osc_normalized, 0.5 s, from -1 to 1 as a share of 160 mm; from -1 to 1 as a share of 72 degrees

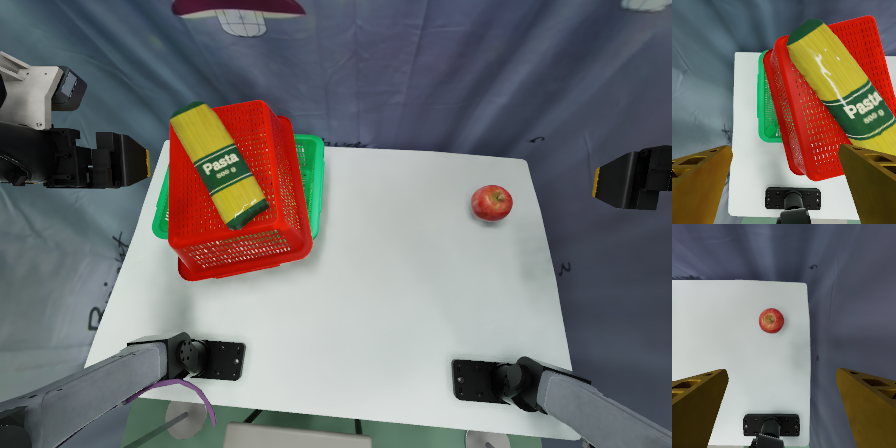R 275 -358 304, 45 1 -89, 0 -100 -1, 93. L 273 346 307, 45 1 -89, 3 -100 0, 93. Camera 93 6 612, 34 5 -94, 7 -100 -3

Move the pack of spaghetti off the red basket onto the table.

[0.000, 0.000, 0.000, 0.000, 0.000, 0.000, -1.00, 0.153, -0.561, -0.127, 0.028, -0.056, 0.305, -1.00]
